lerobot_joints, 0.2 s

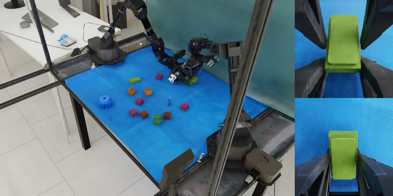R joints -27 31 -8 0 68 139, 213 -34 53, 0 -1 -100, -97 -26 0, 34. L joints 27 32 31 18 -39 -9, 210 -22 19, 24 -87 -42, -96 -27 0, 31. Camera -711 -804 891, 48 60 -64, 78 -63 0
{"right_j1.pos": -26.9, "right_j2.pos": 31.1, "right_j3.pos": -8.4, "right_j4.pos": 0.4, "right_j5.pos": 67.7, "right_j6.pos": 138.5, "right_grip.pos": 46, "left_j1.pos": 27.3, "left_j2.pos": 32.3, "left_j3.pos": 30.8, "left_j4.pos": 17.7, "left_j5.pos": -38.9, "left_j6.pos": -8.7, "left_grip.pos": 42}

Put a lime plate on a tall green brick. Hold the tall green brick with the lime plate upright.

{"right_j1.pos": -26.7, "right_j2.pos": 30.9, "right_j3.pos": -8.7, "right_j4.pos": 0.2, "right_j5.pos": 67.9, "right_j6.pos": 138.7, "right_grip.pos": 79, "left_j1.pos": 27.0, "left_j2.pos": 32.5, "left_j3.pos": 30.4, "left_j4.pos": 17.3, "left_j5.pos": -39.0, "left_j6.pos": -8.4, "left_grip.pos": 22}
